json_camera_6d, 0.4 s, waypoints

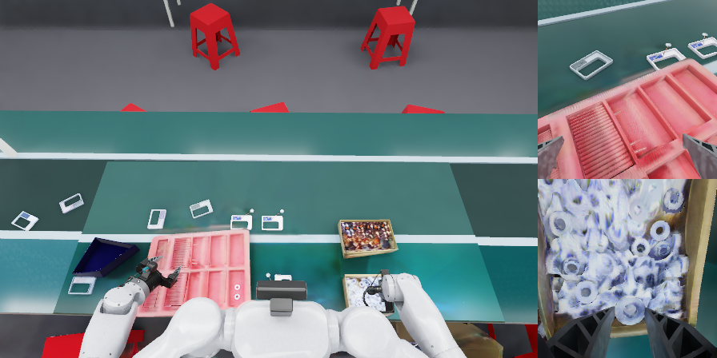R 419 419 1171, 9 36 93, 0 -93 36, 20. L -362 311 1157, 33 -30 89, 91 34 -22, 83. Camera 1319, -1 -53 -85
{"right": {"position": [0.419, 0.419, 1.171], "rotation": [-0.996, 0.035, 0.088, -0.001, -0.934, 0.358], "gripper": 0.020}, "left": {"position": [-0.362, 0.311, 1.157], "rotation": [0.242, -0.889, -0.390, 0.913, 0.344, -0.218], "gripper": 0.083}}

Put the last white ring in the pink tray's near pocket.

{"right": {"position": [0.276, 0.371, 1.205], "rotation": [-0.987, -0.139, -0.075, 0.099, -0.912, 0.397], "gripper": 0.008}, "left": {"position": [-0.362, 0.311, 1.157], "rotation": [0.242, -0.889, -0.390, 0.913, 0.344, -0.218], "gripper": 0.083}}
